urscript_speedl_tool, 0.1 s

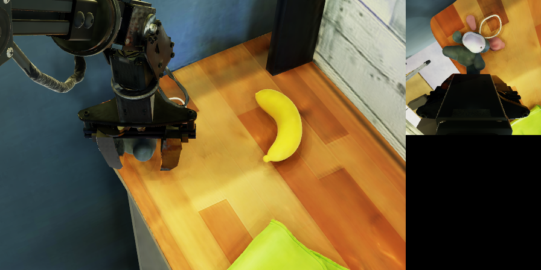R -56 495 369, 0 100 1, 100 0 -1, 35. Camera 529, 0 79 62, 100 0 0

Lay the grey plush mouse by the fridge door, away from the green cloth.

speedl(in_tool([0.002, 0.001, -0.026, -0.01, 0.02, 0.00]), a=5)
rq_move(70)
